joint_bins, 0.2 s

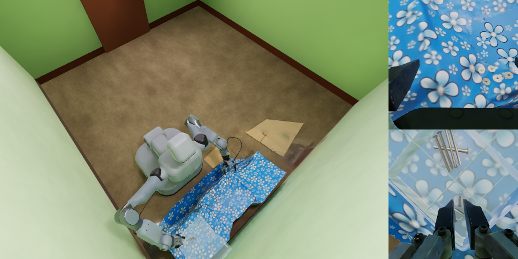R joints -95 -34 26 107 82 -18 -23, 417 -356 98, 23 25 -94, 73 -68 0, 12. L joints 121 -72 -71 -135 -26 29 34, 295 320 108, 77 -26 -59, -29 -96 4, 101. Camera 440 -253 1860, -36 31 -88, 66 76 0

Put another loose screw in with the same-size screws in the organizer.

132 124 133 140 135 122 137 30 128 128 128 128 128 128 128 255
